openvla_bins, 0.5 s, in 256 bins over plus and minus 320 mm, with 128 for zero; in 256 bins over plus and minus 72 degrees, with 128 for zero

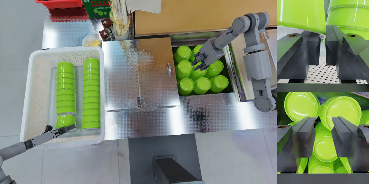R 328 -149 868, -9 25 96, -34 -92 21, 20. L -368 195 831, 54 -17 83, 75 -35 -56, 6. Camera 950, 0 -25 -97

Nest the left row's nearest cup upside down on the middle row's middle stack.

97 134 90 126 99 147 75 128 123 93 128 128 129 0
